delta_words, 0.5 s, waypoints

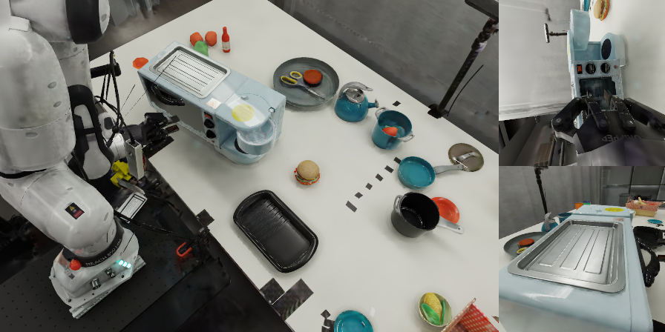R -225 811 639, 79 23 57, -20 97 -12, 36. Camera 971, 0 86 52, 100 0 0

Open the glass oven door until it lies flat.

R left 62 up 34 away 53 tipnear 7 ccw 10 tipleft 2
